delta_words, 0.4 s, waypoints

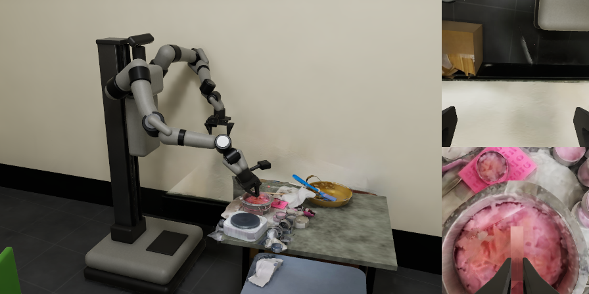R 140 763 1540, 46 87 18, 36 0 -93, 9. L -8 677 2029, -1 100 1, -95 -1 33, 89. Camera 844, 0 34 94, 100 0 0

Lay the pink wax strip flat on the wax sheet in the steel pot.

R left 2 down 11 away 1 tipaway 0 close 2 L left 2 down 1 near 1
